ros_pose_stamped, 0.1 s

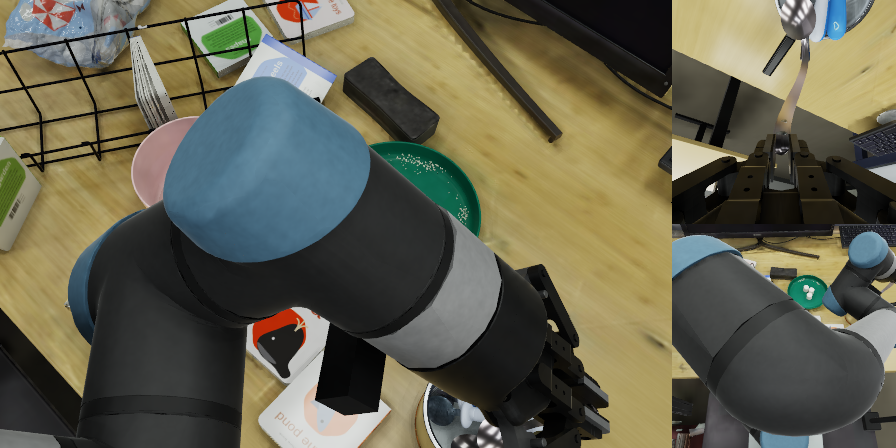R 462 -362 261, 33 -62 -72, 83 55 -9, 11. Camera 284 -315 704, 33 31 -89, 69 -73 0
pose: {position: {x: 0.4616, y: -0.3622, z: 0.2605}, orientation: {x: 0.423, y: 0.825, z: -0.215, w: 0.308}}
gripper: {position: 0.0108}

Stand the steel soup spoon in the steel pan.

pose: {position: {x: 0.4610, y: -0.3613, z: 0.2571}, orientation: {x: 0.423, y: 0.825, z: -0.215, w: 0.307}}
gripper: {position: 0.0005}
